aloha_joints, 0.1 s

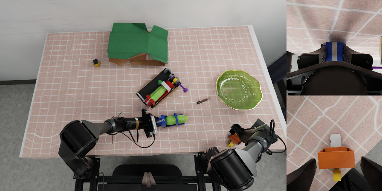R joints -62 68 -30 2 48 -17, 94 -455 57, 8 -10 -99, -73 -68 1, 77. L joints -46 107 -37 50 -38 -24, 192 -63 31, 12 -80 -59, 99 15 0, 32. Camera -6 1 915, 37 0 -93, -4 -100 -2
[-0.803, 1.862, -0.638, 0.876, -0.657, -0.414, 0.32, -1.087, 1.180, -0.517, 0.039, 0.838, -0.290, 0.77]

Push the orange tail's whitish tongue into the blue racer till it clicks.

[-0.803, 1.862, -0.638, 0.876, -0.657, -0.414, 0.00, -1.082, 1.205, -0.510, 0.049, 0.803, -0.292, 0.78]
